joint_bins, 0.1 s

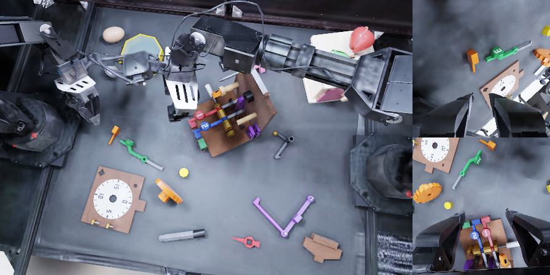R joints -15 32 -26 23 68 -36, 71 100 141, -28 36 -89, 94 29 -18, 66. L joints 56 -18 60 -36 69 14, 28 298 85, -54 -31 -78, -34 -77 54, 18. Camera -128 -18 718, 23 4 -97, 13 -99 -1

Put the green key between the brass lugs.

128 128 128 128 128 128 255 120 128 126 133 126 124 68
